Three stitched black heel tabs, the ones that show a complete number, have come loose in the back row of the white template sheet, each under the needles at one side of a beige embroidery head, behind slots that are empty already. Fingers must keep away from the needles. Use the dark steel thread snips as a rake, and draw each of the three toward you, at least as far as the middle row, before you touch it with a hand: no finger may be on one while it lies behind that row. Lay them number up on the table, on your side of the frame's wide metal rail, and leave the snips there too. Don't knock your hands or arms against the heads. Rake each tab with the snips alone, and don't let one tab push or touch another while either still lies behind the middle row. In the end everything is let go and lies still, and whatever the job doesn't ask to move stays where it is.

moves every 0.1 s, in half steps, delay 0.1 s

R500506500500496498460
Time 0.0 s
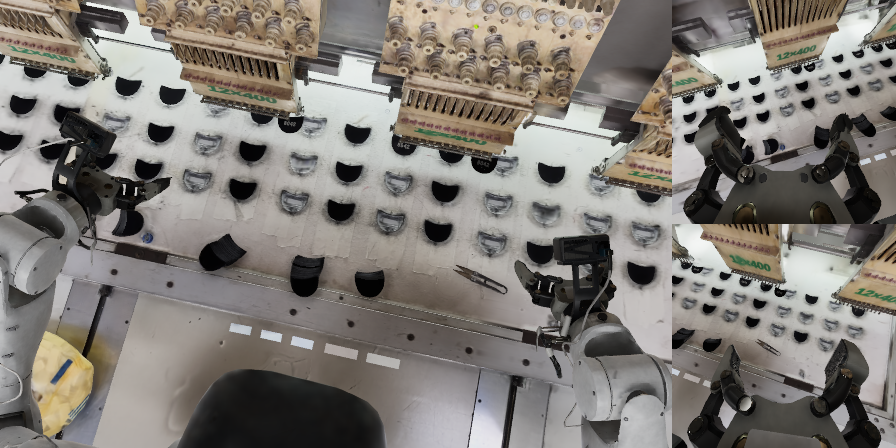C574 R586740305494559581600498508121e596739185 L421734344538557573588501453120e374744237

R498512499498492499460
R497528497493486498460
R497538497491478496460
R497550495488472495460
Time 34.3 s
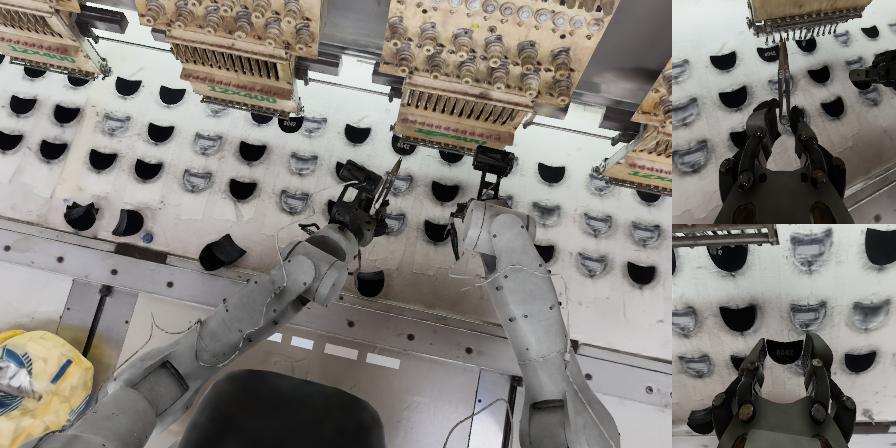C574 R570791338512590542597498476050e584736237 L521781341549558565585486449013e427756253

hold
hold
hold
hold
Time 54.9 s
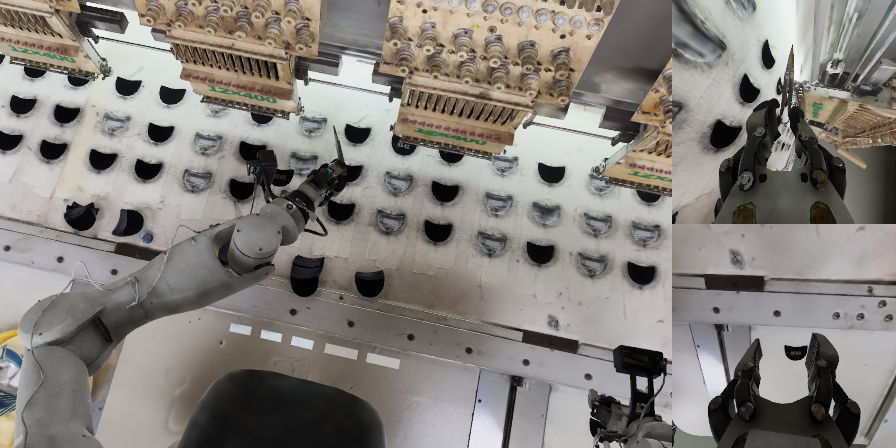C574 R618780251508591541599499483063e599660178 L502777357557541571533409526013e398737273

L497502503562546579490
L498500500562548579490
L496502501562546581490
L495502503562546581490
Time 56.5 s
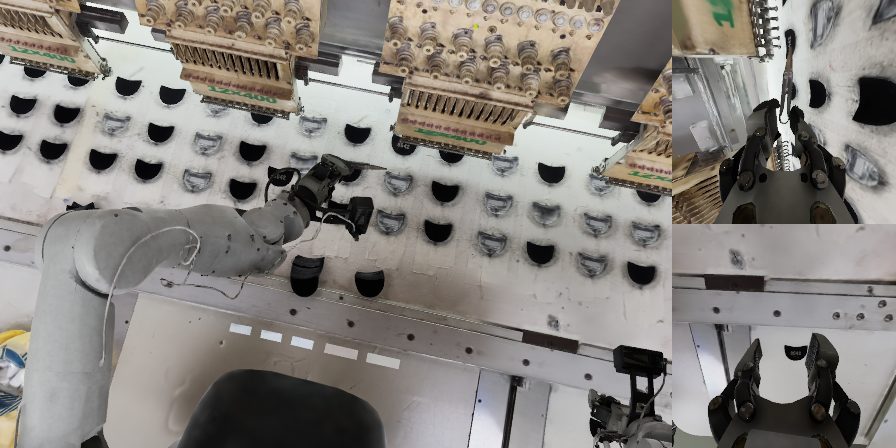C574 R618780251508591541599499483063e599660178 L504779358553548570481587454013e428684294

L524498531503504518490
L515498527502502514490
L515504525501504518490
L519502524502504516490
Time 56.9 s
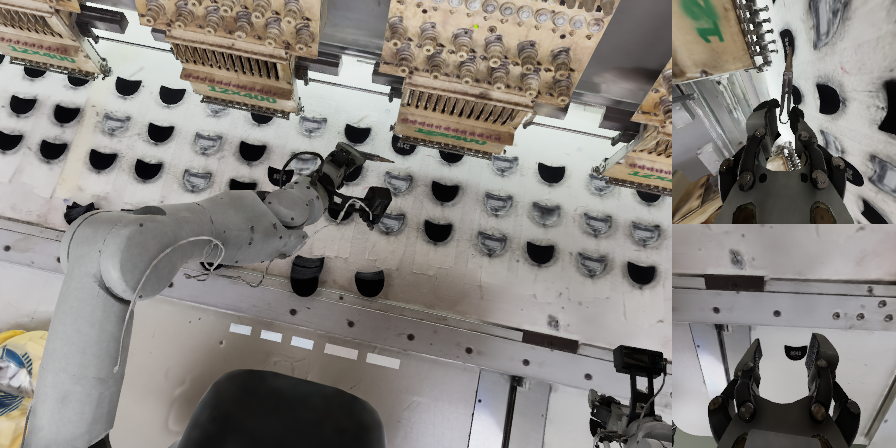C574 R618780251508591541599499483063e599660178 L510779364548555568467583456013e435684293

L514500521501502512490
L508504514500500508490
L507504511501502506490
L504506509500502508490
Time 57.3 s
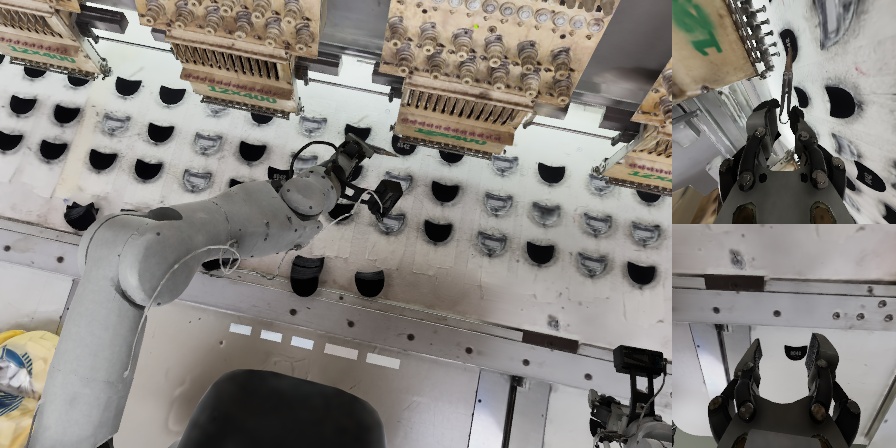C574 R618780251508591541599499483063e599660178 L513779367545558568459581457013e440685291

L505504511500502508490
L507502511500500508490
L507504511500500508490
L504502507
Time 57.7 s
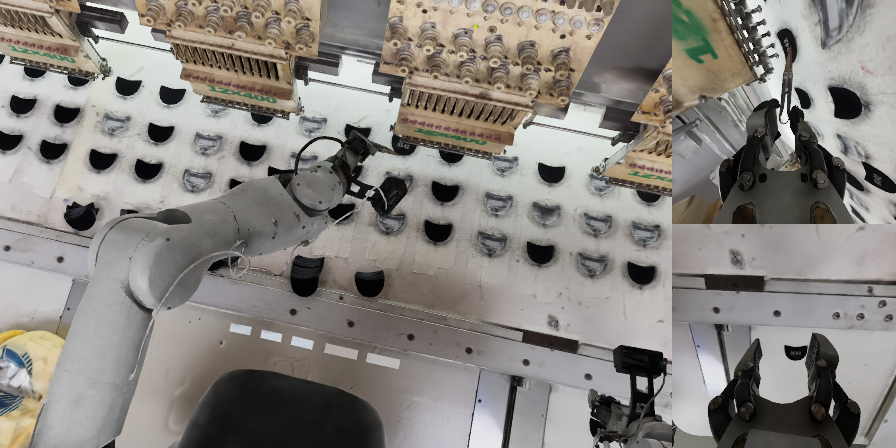C574 R618780251508591541599499483063e599660178 L514780369543561567455579458013e443685291

L499502504
L496504501
L496504501
L496504501
L496504501
hold
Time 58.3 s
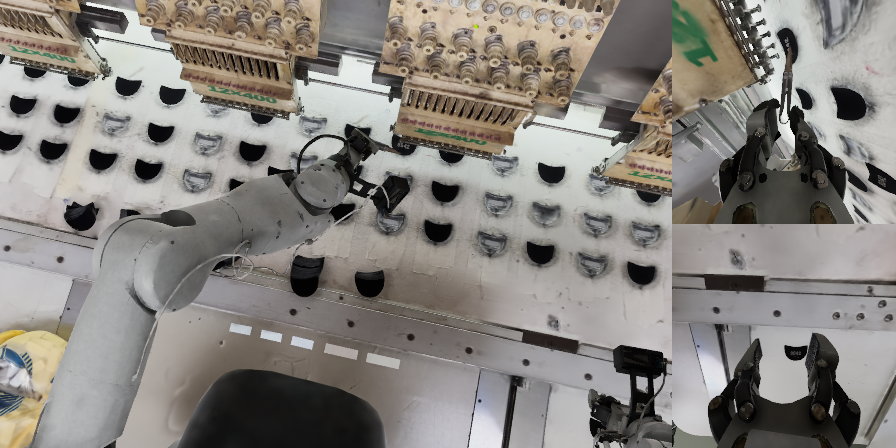C574 R618780251508591541599499483063e599660178 L515780370542561567453578458013e444686290

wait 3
L500504506500502500490
L500506515499502502490
L502508532499502504490
L510508545501504504490
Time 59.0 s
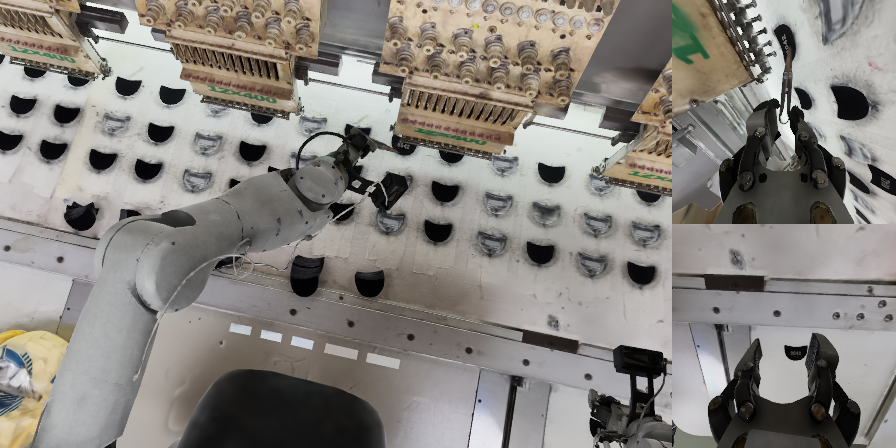C574 R618780251508591541599499483063e599660178 L514781372541563566452577458013e444689290

L510506553
L510504555
L509500541
L507500527
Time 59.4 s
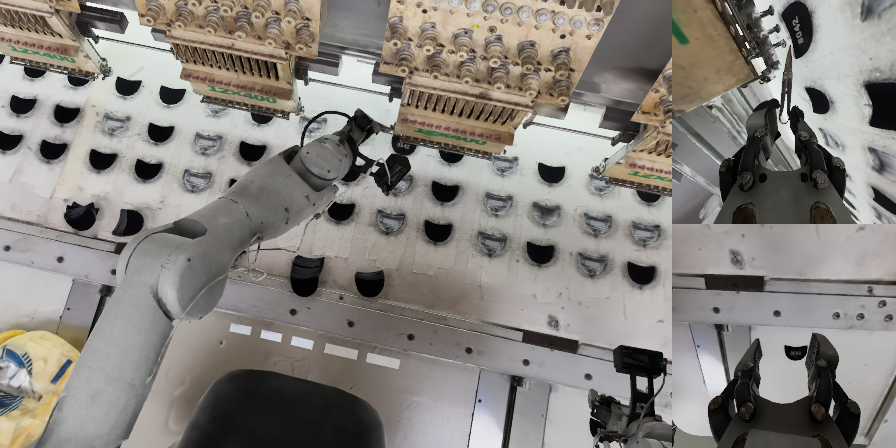C574 R618780251508591541599499483063e599660178 L516782382541563566450576458013e448698289

L507504511
L509506502
L509510496499502504490
L509510496500504508490
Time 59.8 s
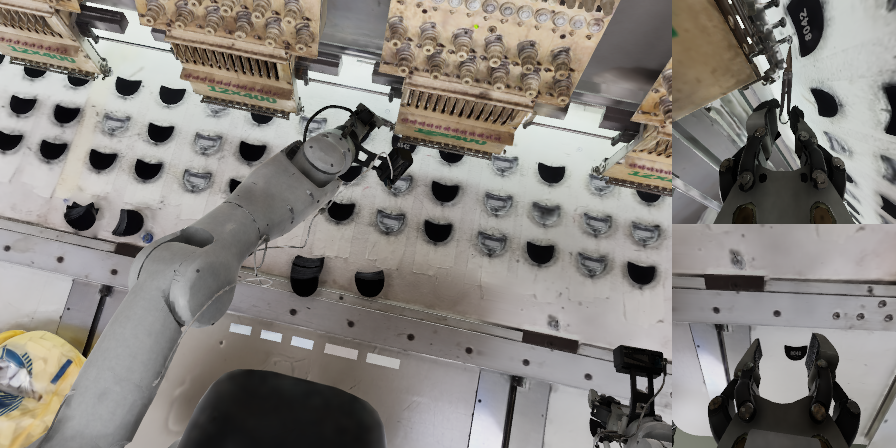C574 R618780251508591541599499483063e599660178 L517783384541563566450576458013e450703287

L502508493499506513490
L499510490498508515490
L498508486497506511490
L500504484
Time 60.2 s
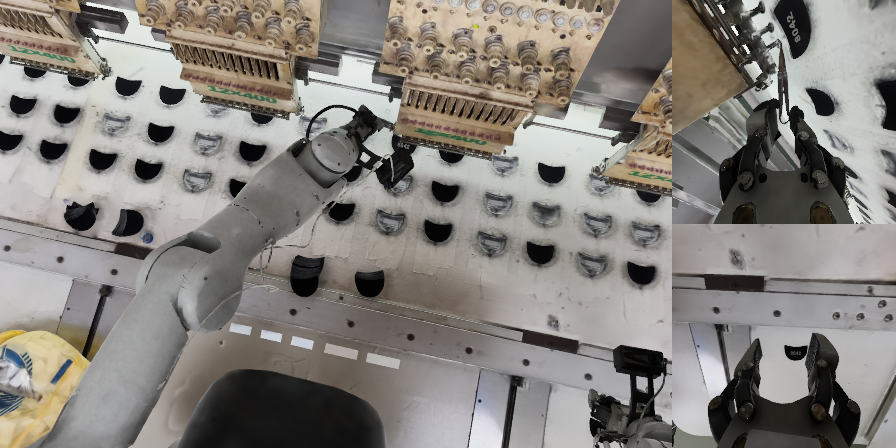C574 R618780251508591541599499483063e599660178 L517784383538567564443571460012e451703286

L498504478
L498504476
L497504474e480476511
L496502478e480482511
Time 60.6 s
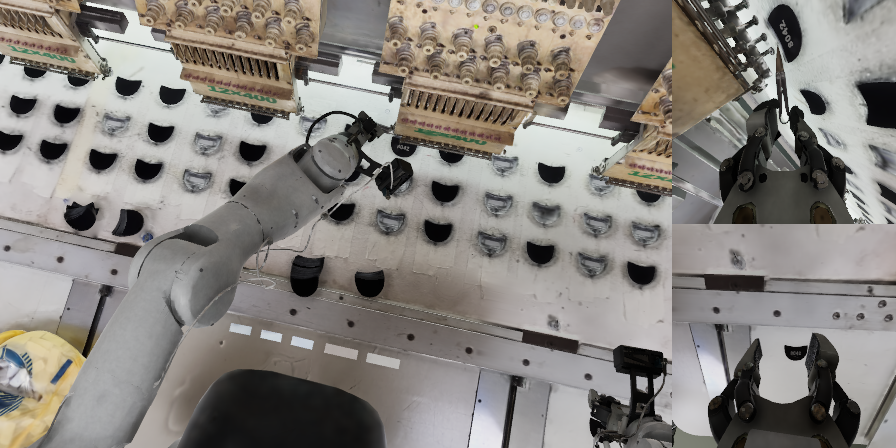C574 R618780251508591541599499483063e599660178 L517785380538567564441570460012e450699288

L499502480
L501502487
L501502489
L501500487
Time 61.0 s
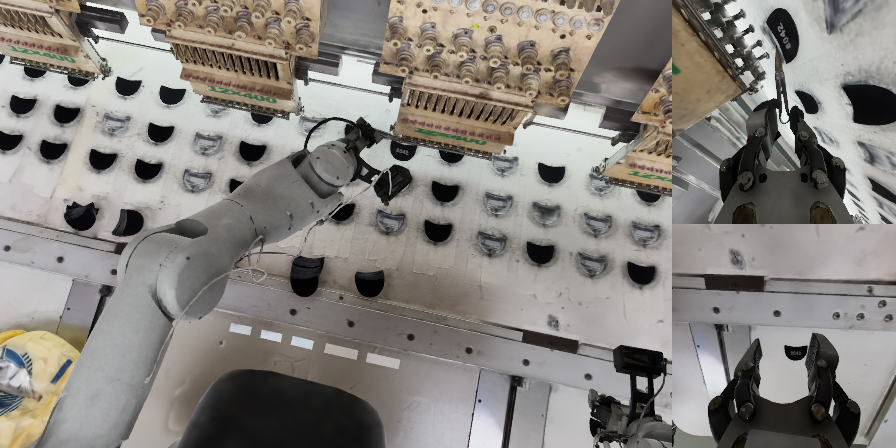C574 R618780251508591541599499483063e599660178 L516785377538568563441570460013e448696289

L500500484
L498500486500500502490
L500502492
L501502496
